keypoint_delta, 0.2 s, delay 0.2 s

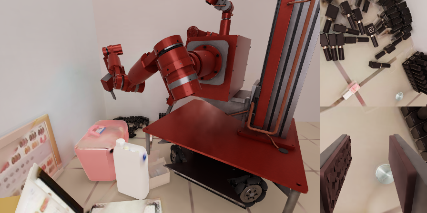R 64 450 1114, -33 93 16, 44 0 90, 27. L -273 271 1009, 4 86 51, 46 -47 76, 94. Camera 611, 0 34 94, 100 0 0

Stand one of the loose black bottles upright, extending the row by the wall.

R475544500469486477441474510
